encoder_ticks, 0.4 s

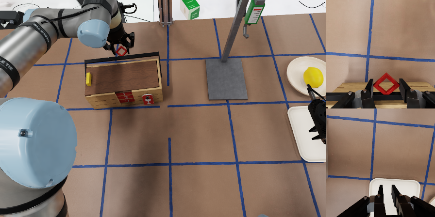R joints 59 -107 129 -114 -90 234, 360 -439 180, 0 0 -100, 100 8 0, 19. L joints -95 -130 -71 -64 91 -10, 751 181 121, 8 1 -100, 8 -100 0, 52. Camera 177 -12 798, 42 4 -91, -2 -100 -5
2716,831,3521,755,1024,4709,19,968,569,1245,1320,3082,1937,52

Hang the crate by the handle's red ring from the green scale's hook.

2716,831,3521,755,1024,4709,18,958,653,1110,1494,3105,1928,12
